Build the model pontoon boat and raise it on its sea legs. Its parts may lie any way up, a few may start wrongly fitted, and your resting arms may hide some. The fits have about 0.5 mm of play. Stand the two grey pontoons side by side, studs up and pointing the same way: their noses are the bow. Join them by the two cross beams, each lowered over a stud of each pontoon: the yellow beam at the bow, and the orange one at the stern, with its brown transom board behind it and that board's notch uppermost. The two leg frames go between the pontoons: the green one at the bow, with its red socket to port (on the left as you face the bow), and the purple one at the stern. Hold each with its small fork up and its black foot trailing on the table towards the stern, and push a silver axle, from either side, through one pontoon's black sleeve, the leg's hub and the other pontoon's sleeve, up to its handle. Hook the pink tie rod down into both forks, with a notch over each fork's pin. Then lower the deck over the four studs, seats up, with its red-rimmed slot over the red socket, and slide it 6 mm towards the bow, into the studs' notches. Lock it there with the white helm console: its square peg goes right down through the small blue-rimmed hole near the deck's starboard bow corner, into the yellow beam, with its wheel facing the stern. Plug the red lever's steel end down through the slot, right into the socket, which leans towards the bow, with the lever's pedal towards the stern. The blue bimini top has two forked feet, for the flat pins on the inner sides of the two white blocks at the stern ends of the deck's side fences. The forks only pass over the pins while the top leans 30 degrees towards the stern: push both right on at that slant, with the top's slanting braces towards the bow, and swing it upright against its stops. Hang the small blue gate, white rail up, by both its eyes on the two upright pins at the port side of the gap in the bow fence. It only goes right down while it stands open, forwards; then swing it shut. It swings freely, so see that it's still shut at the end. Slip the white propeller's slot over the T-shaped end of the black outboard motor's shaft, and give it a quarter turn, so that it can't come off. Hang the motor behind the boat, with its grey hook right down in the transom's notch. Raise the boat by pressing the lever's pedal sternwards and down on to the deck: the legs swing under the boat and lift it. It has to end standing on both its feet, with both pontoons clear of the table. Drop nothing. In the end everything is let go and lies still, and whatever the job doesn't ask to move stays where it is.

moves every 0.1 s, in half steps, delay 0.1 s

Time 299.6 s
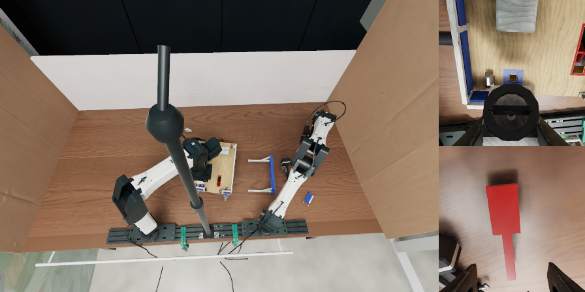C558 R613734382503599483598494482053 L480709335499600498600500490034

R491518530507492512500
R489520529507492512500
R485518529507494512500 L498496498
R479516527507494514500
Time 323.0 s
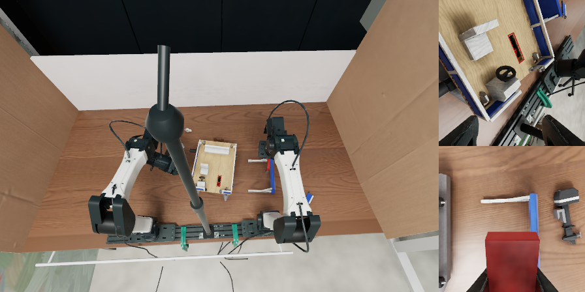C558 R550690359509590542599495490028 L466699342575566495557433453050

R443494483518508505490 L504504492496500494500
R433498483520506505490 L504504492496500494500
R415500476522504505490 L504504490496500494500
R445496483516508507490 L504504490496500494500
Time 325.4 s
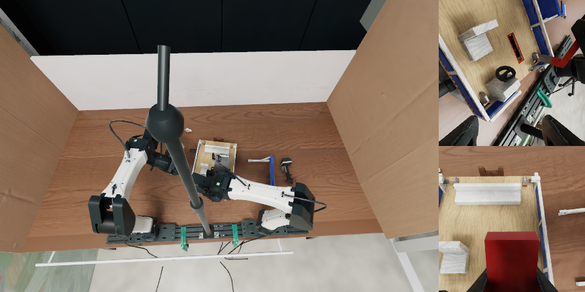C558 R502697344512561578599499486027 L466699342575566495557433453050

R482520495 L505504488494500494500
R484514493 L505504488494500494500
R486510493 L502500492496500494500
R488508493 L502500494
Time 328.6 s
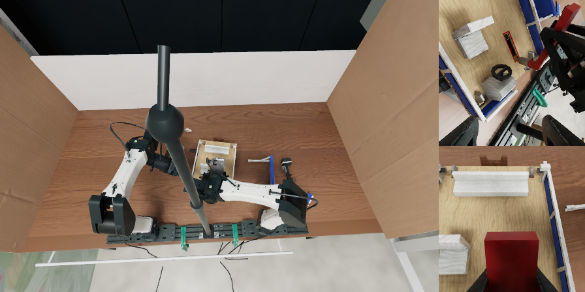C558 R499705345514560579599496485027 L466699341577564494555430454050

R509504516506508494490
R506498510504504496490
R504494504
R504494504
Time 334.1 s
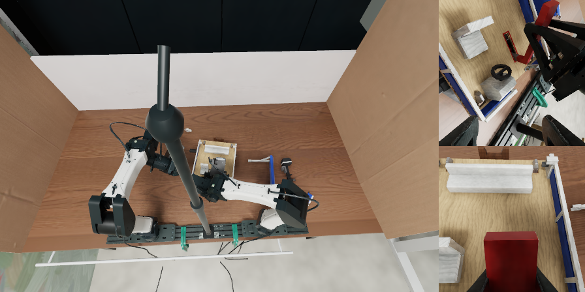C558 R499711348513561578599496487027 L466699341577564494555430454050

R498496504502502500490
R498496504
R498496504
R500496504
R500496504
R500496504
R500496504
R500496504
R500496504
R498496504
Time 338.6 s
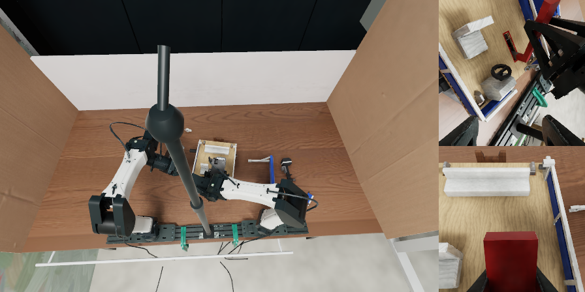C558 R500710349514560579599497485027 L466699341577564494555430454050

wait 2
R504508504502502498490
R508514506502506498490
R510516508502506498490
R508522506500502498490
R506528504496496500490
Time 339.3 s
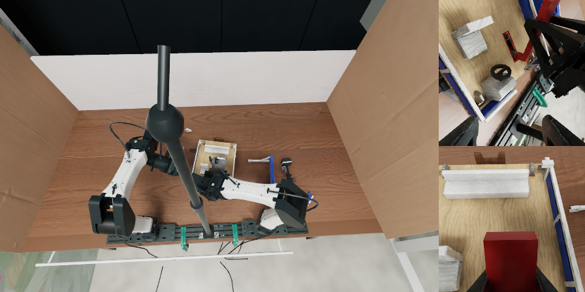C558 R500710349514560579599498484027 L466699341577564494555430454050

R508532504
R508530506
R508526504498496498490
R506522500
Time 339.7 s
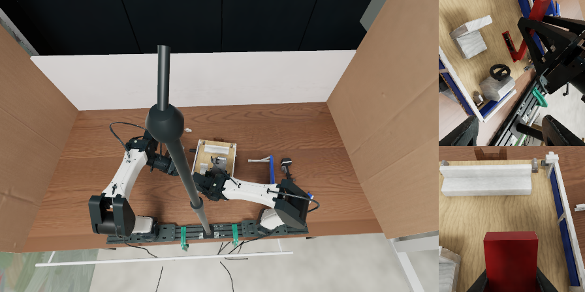C558 R500713350512560579599500485027 L466699341577564494555430454050

R508516498
R506514498
R506512498
R506512498
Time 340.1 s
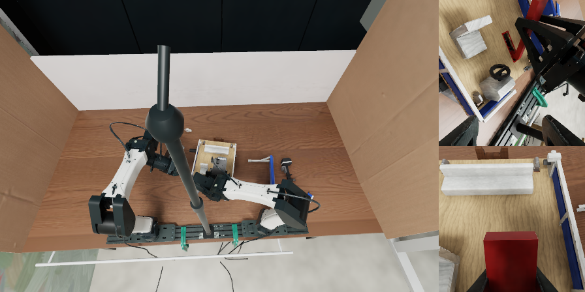C558 R500713350511560579599500486027 L466699341577564494555430454050

R506512498
R506512498
R506514498
R506512498
R506510498
R506510498
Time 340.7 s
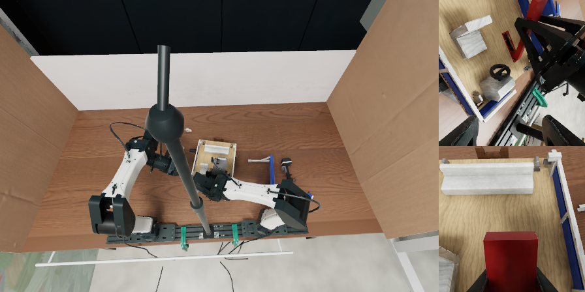C558 R500714351511560579599501486027 L466699341577564494555430454050

R506510498
R506510498
R506510498
R506510498
R506510498
R504510498
R504510498
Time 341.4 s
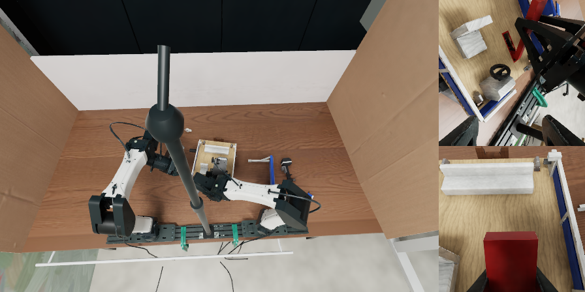C558 R500714350510560579599501486027 L466699341577564494555430454050

R504510498
R504510498496500496490
R504510498496500496490
R504510498
R502504500498500498490 L495500524506494504520
R500500500500500500490 L492498546512488509520
R500500500500500500518 L487496563515484511510
R500500500500500500518 L483494569515480513500
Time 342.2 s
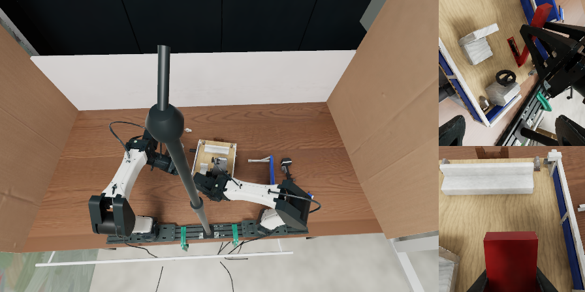C558 R500714350510560579599501486028 L466700344576565499557433453069

R494470494502500502515 L486482581519478513500
R485438489508500506500 L490476588521478515500
R474424493509500512500 L492478576517482515500
R472412493513500519500 L490484578517478515500
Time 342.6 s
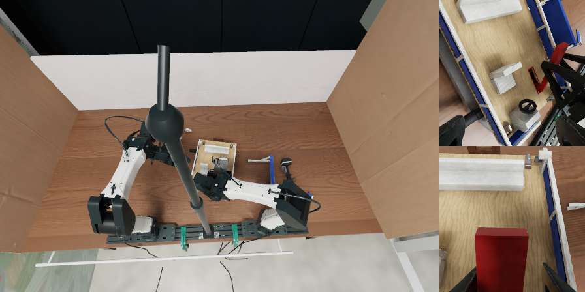C558 R502712349514562578599496486044 L464697356572568515565443450070

R480414491511500515500 L490488586519476515500
R482424493511500515500 L492490578517480513500
R481428523501502516500 L490496574515478513500
R486430551489504514500 L486500575519478513500
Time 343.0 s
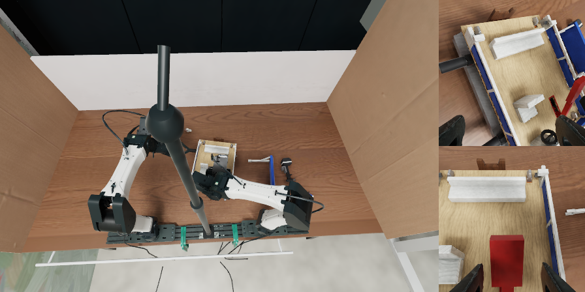C558 R501704348512561578599499486044 L462694367565569531573453451070

R487438555485504511500 L487500567515480513500
R489450556484498509531 L487506567513480513500
R491456556484494509531 L490508576515478515500
R495450560485494511514 L490504580519478515500
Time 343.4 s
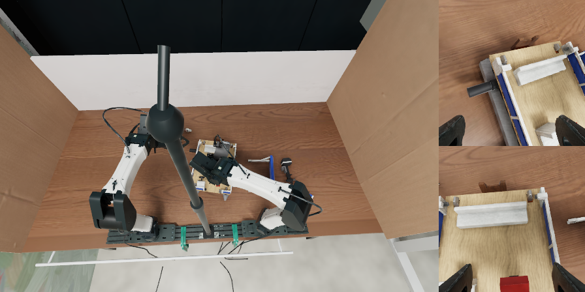C558 R502695358512566574598505480068 L460694378558568545580462453070

R495442560489492514500 L488506578517476515500
R497440560491490514500 L486506577517476515500
R499438560493488514500 L486506577517476513500
R494452542496488510500 L491506558512482511500
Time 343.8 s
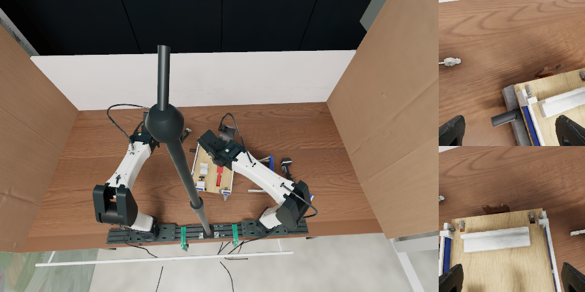C558 R505687369508571570597510478075 L458694389549565559586473458070

R496452540498486508500 L491512558512482511500
R504446544500488508500 L491518566515480511500
R511434557501490512500 L490528576517478513500
R504446540502490510500 L491534552510482510500
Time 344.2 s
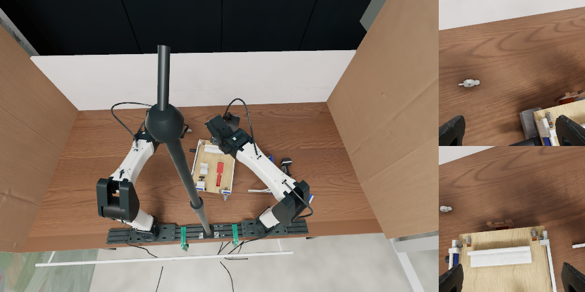C558 R508680377504572569597514480075 L457693399541559569591481462070

R508452538502486506500 L490560544506482510500
R518454543502486504500 L490576544506482510500
R529446553502488506500 L492596548505482512500
R514458537502488504500 L495584530498486510500
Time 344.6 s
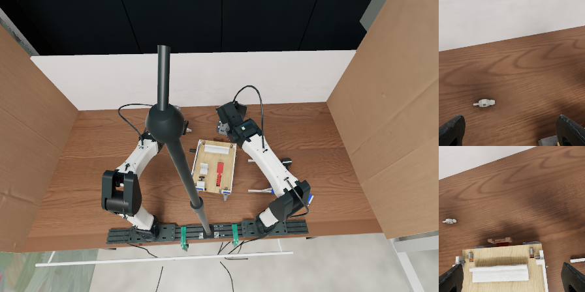C558 R514673385501572570597517481075 L455698408534553578594487467070

R517488531494486498500 L493582526498486510500
R527516531486486491500 L494576534506486508500
R544528540483490485500 L494594538506486508500
R523516529488490489500 L495588522498488508500
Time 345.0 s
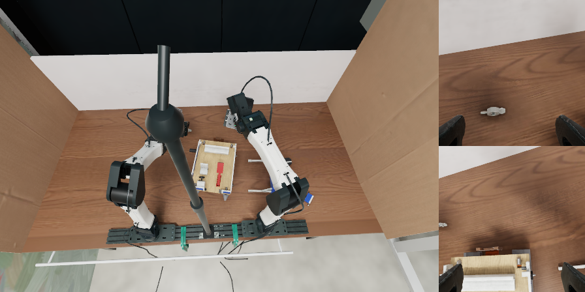C558 R521674390502576566598513482075 L454707414528549582596492472070

R521518525488488489500 L495590518496488508500
R527524523486490489500 L497580526504488506500
R543536530481492485500 L496596532506488508500
R525524523486492489500 L497590516496490508500
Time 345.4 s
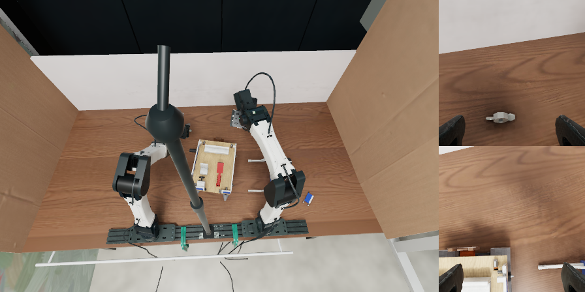C558 R528681394507582557599503483075 L453717418524546586597495476070

R525524521486490491500 L495590514496490508500
R533526518484490491500 L499578522504490508500
R547536522481492489500 L497594526506488508500
R529528519486492493500 L499588514498490508500
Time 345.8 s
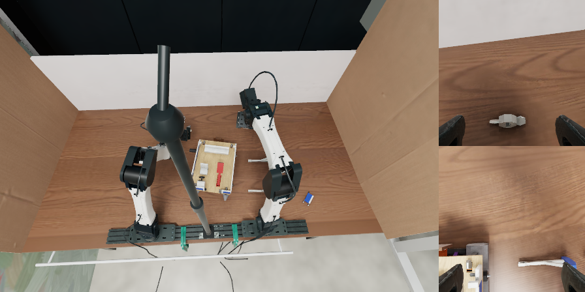C558 R536688396512587547599494485075 L452728422520543588598497479070

R529528515484490495500 L500558504496492506500
R537530512482490495500 L502524502498494506500
R549540514478490493500 L504512504
R533530516484492495500 L504514502
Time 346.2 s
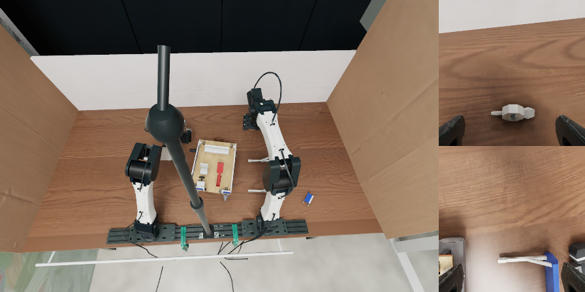C558 R545696397516592536598488487075 L452735423516544588598499482070

R531530512484490497500 L504514502
R538530508482490499500 L506514502
R552540507478490499500 L506514502
R534530510484490499500 L506514502
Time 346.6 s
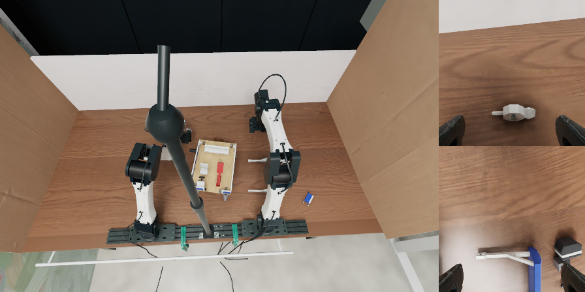C558 R554703397519595524598483491075 L452735423516544588598499483070

R532532506482490503500 L506514502
R536532502482488505500 L506514502
R550542500478490505500 L504514502
R534532502484492503500 L502508504
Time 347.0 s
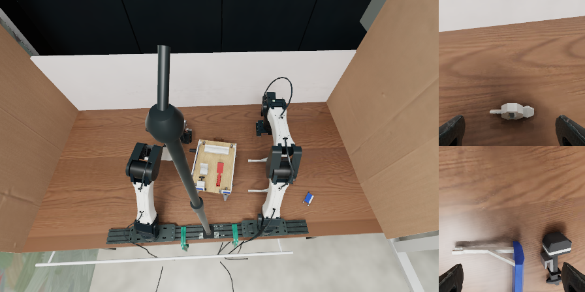C558 R562710395518598512598482496075 L452737423515545588599500483070

R532532500484490505500 L500500504
R536532494482490507500 L500496506
R551542490478490509500 L502496506
R536534498484492509500 L502496504
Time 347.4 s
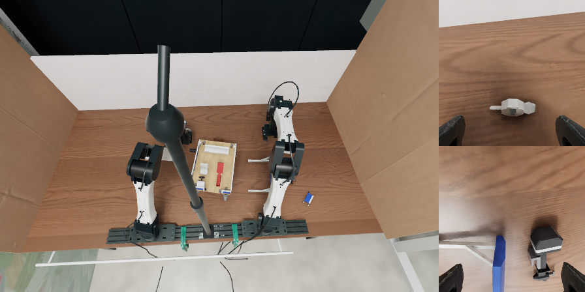C558 R570717392517599500599483500075 L452738423514546588599500484070

R532534494483490511500 L502496506
R533534490483490513500 L502496504
R541540484479490515500 L502496504
R533534490483492511500 L502496504
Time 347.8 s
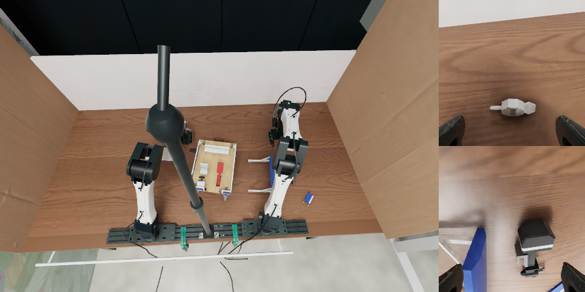C558 R579724388512598487599488504075 L452738423514546588599500484070

R526530495487492511500 L502496506
R520522499491492512500 L502496506
R520520499492494510500 L502496504
R516520497494494510500 L502496504
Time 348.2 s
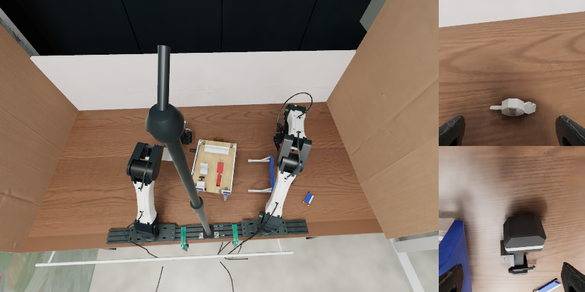C558 R585730384508597477600493507075 L452738423514546588599500484070

R510516500496494508500 L502496504
R508512502496496508500 L502496504
R506514502496496508500 L502496504
R506514504496498508500 L502496504
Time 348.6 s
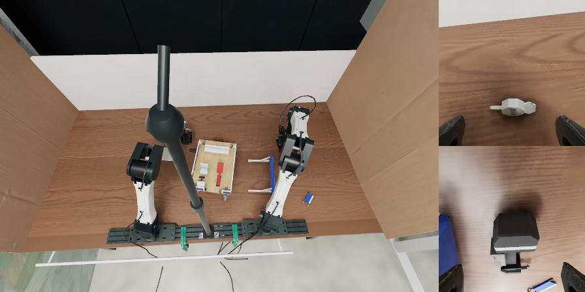C558 R588732382506596473600496509075 L452738423514546588599501484070

R506512506496498506500 L502496504
R506510506498498506500 L502496504
R502508508 L502496504
R500504510 L502496504
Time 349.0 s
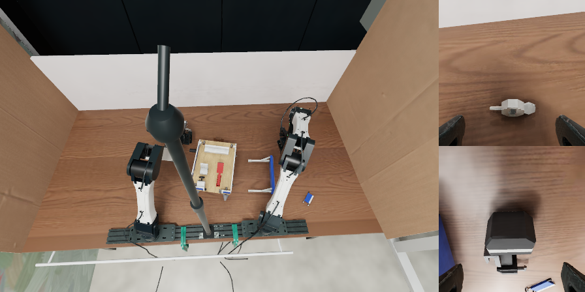C558 R590734381504595470600498509075 L452738423514546588599501484070

R495504512 L500496504
R495504512 L500496504
R495502512
R495504512
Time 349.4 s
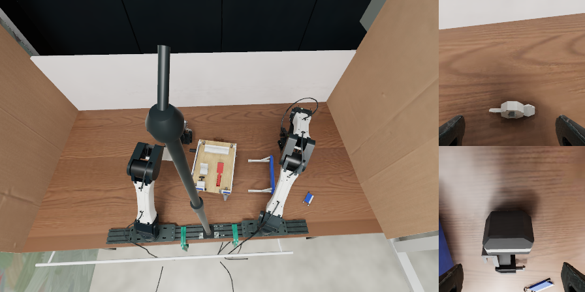C558 R590734380504595470600499509075 L452737423514545588599501484070

R495504512
R495504512
R495504512
R495504512
R496502510
R496500508
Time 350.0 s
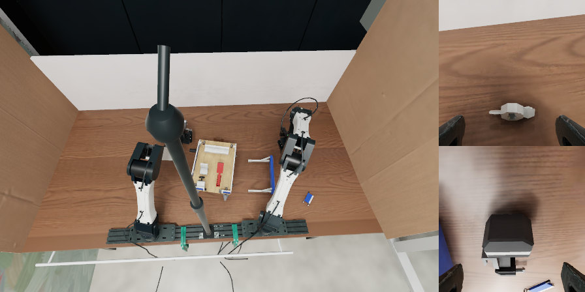C558 R590734381504595470600499509075 L452737424514545588599501484070

R496498504
R496498504
R496500502
R496500502
R496500502
R496500502
R496500502
R496500502
hold
R496522494 L500524510500500498500
R497542486504500500500 L499544520500500496500
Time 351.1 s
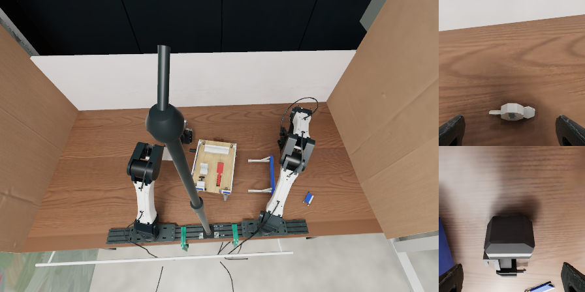C558 R590735382503596471600500509075 L452737424514545588599501484070

R495538480 L499544516
R497524476 L499536512
R505514486504498496500 L501516516
R509512482 L501510518504500496500
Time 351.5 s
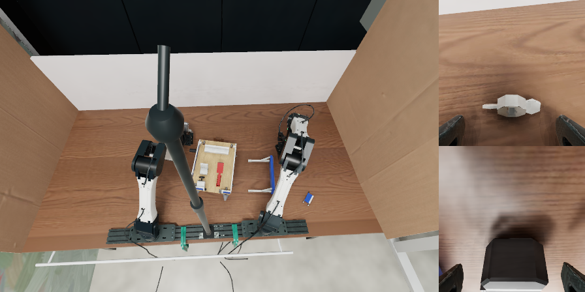C558 R589744379502595469600501510075 L453745426514546588599501483070

R511506485504500494500 L501514512
R511494488504500494500 L502512508
R508484494504502496500 L502508510
R508480498504502496500 L501506512
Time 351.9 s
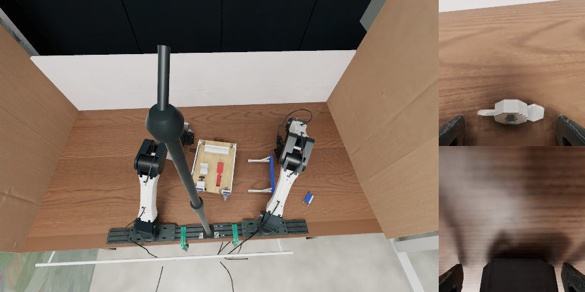C558 R588749377502595469599502510075 L453748428514546588599501483070

R508482502506502496500 L501506514
R506484504506502498500 L499510512
R506482502506502498500 L500500506
R508482502506502496500 L502492500502500500500
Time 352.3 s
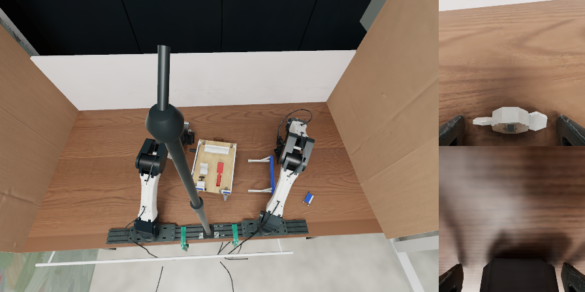C558 R588749377502595469599502510075 L454749430514545588599501483070

R508482502506502496500 L502492498
R508482502504502496500 L498492498
R508482502504502496500 L496492500
R508484504506502496500 L496492500
R508484504506502496500 L496492500
R508482504506502496500 L498492500
R508482502506502496500 L498492500
R508482502506502496500 L498492498
R508482502504502496500 L498492500
R508482502504502496500 L498492500
R508484504506502496500 L498492500
R508482504506502496500 L498492500
R508482504506502496500 L498492500
R508482502506502496500 L498492498
R508484502506502496500 L500492498
R508482502506502496500 L500492498
R508482500504502496500 L498492498
R508482500 L498492498
R508482502506502496500 L500492498
R508484504506502496500 L500492498
R508482502506502496500 L500492498
R508482502504502496500 L498492498
R508482502504502496500 L498492498
R508482504506502496500 L500494498
R508482504506502496500 L500492498
R508482504506502496460 L500494498500500500460
R508482504506502496460 L498494498500500500460
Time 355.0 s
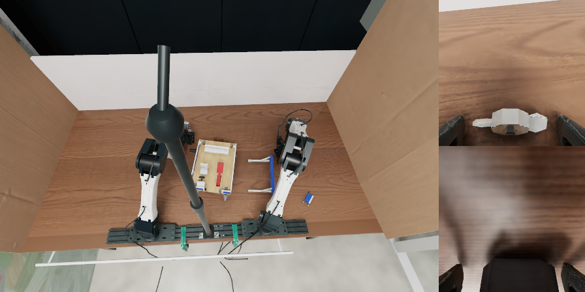C558 R588749377502595469599502510064 L454749430514545588599501483060

R508482502506502496460 L498494498502500498460
R508484502506502496460 L500492498502500498460
R506484500504502498460 L500494498500500500460
R504484500504502498460 L500496498500500500460
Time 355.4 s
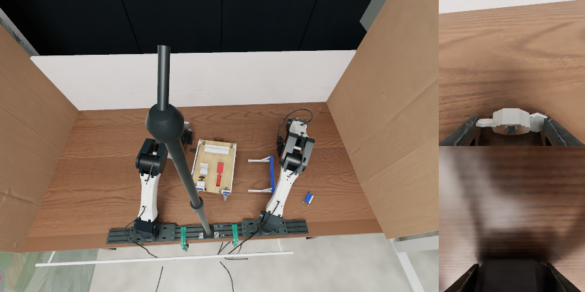C558 R589749378502595469599501510049 L454749430514544588599501483047

R504486500 L498496498
R504486500 L498496498
R504486500 L500496498
R504486498 L500496498
R504486498 L500496498
R504486498 L498496498
R504486498 L500496498
R504486500 L500496498
R502488500 L500496498
R500494498 L498496498
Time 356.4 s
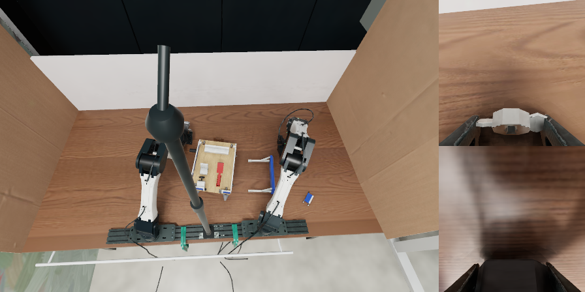C558 R589747378502596471600501509049 L454749430514544588599501483047

L498496498
L500496498
L500496498
L500496498
L498496498
L498496498
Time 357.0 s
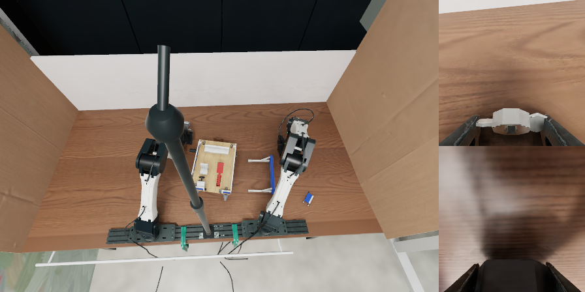C558 R589747378502596471600501509049 L454749430514544588599501483047

L500496498
L500496498
L500496498
L500496498
L500496498
L498496498
L498496498
hold
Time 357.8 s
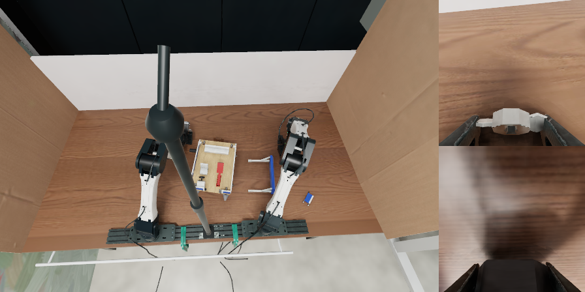C558 R589747378502596471600501509049 L454749430514545588599501483047

hold
hold
R489454514504502500490 L510464492496502498490
R479408525508504502490 L519432483494504494490
R471384553520514499490 L519408475497500486490
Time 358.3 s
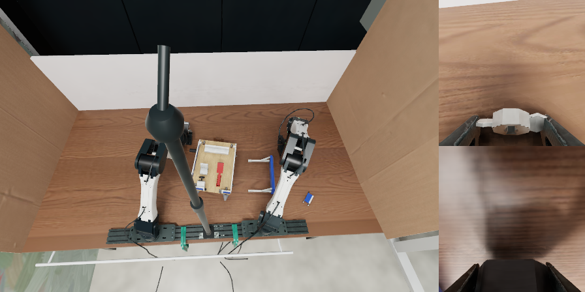C558 R588743376500595468600502508049 L453746428514549586599501484047

R466384576534526494490 L520408467499496476490
R454398576534534496490 L522434453493494472490
R445410567530540499490 L523456447487494469490
R449426556526546501490 L514456449490492467490
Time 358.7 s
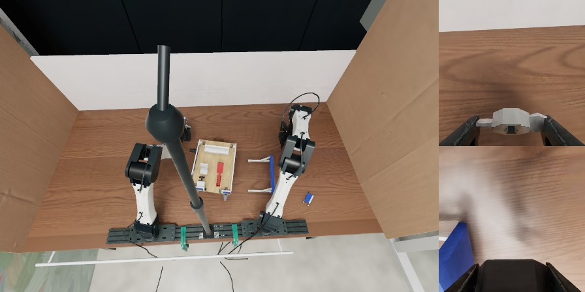C558 R585726386501599484600498496049 L454732423515547587599492487047

R454432546522548501490 L506448454494490466490
R446434539520548507490 L508452452492490468490
R436432539520546509490 L514460451490490467490
R440444533518536509490 L516476461491494474490
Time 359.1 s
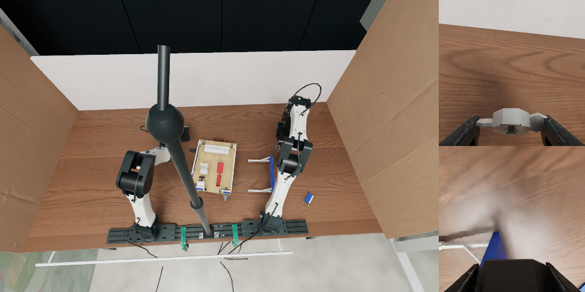C558 R579716392498600495596501473049 L454722415517548586597478493047

R433446529515534513490 L520480459491494474490
R425448526513536517490 L518484453487494473490
R431454523511532515490 L518486459489496477490
R421456520509532518490 L518478459491494476490
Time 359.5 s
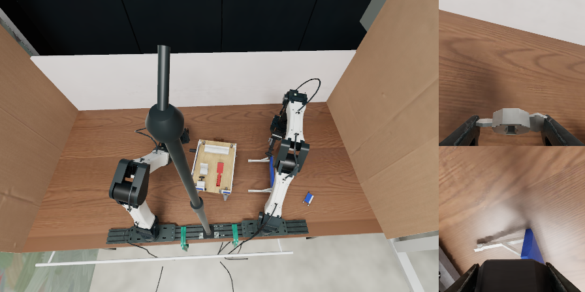C558 R570709396492600502590508456049 L455717408519550585594466499047

R415458516507534522490 L518482453489494473490
R423464514505530520490 L518488457489494477490
R415466510503530522490 L518484459489494475490
R410468506499532524490 L518486453487492475490
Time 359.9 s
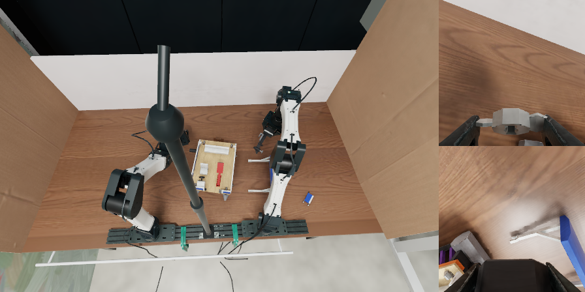C558 R558705398483598506579517442049 L456711400521550584590456504048

R416472504497528522490 L518490459489494477490
R410476500493528526490 L518486457489492475490
R406480497491530528490 L516488453487490475490
R416480498493526524490 L516494457487492477490
